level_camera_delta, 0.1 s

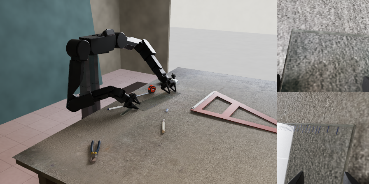R -2 768 1816, 81 58 10, -33 59 -74, 39. L 276 773 2132, 49 68 -54, -66 -12 -74, 85. Camera 791, 0 34 94, 100 0 0

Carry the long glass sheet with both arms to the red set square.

R506485518503496497499 L478503478495505504500
